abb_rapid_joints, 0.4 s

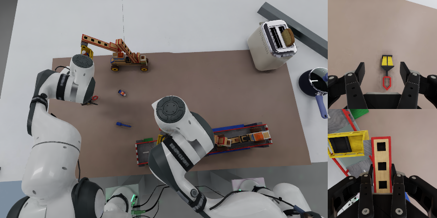R joints -83 -33 114 -76 28 87 -35, 388 94 253, -5 -7 -100, 95 -33 -2, 32. L joints -6 17 8 -101 29 111 -116, 601 579 128, -12 47 -88, 95 32 4, 64. Camera 324 140 934, 23 -2 -97, -5 -100 1
T_ROB_R: MoveAbsJ [-82.9,-32.5,114.1,-76.2,27.9,86.5,-34.7], vmax, fine, tool0;
T_ROB_R: g_MoveTo 32.1;
T_ROB_L: MoveAbsJ [-6.0,16.8,8.1,-101.4,28.7,111.4,-116.0], vmax, fine, tool0;
T_ROB_L: g_MoveTo 63.6;

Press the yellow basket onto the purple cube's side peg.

T_ROB_R: MoveAbsJ [-85.1,-34.2,115.1,-73.6,27.0,84.4,-35.9], vmax, fine, tool0;
T_ROB_R: g_MoveTo 0.0;
T_ROB_L: MoveAbsJ [-3.5,23.6,6.1,-98.5,30.1,113.4,-115.0], vmax, fine, tool0;
T_ROB_L: g_MoveTo 64.1;
